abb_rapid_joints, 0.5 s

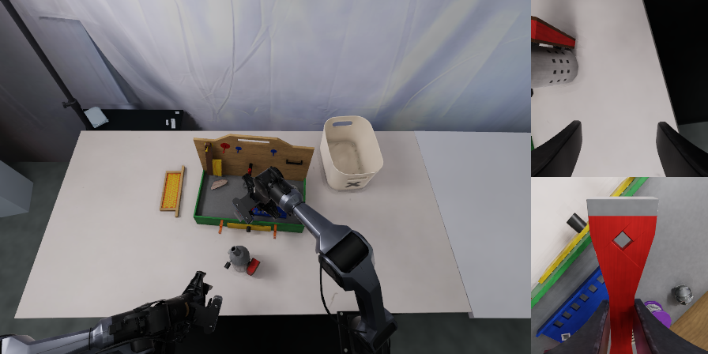R joints 38 123 -101 2 62 -92, 374 -1 119, 18 13 -98, 77 60 22, 18. L joints -71 51 -22 12 47 32, 85 150 117, 26 -27 -93, -89 30 -34, 61. Camera -7 -1 988, 48 -3 -88, -2 -100 2
T_ROB_R: MoveAbsJ [38.3,122.8,-101.3,2.3,62.3,-92.2], vmax, fine, tool0;
T_ROB_R: g_MoveTo 17.6;
T_ROB_L: MoveAbsJ [-71.3,51.4,-22.2,11.8,47.3,32.4], vmax, fine, tool0;
T_ROB_L: g_MoveTo 61.2;

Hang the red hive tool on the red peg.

T_ROB_R: MoveAbsJ [43.9,118.7,-98.9,-8.5,53.7,-59.7], vmax, fine, tool0;
T_ROB_R: g_MoveTo 0.0;
T_ROB_L: g_MoveTo 62.3;
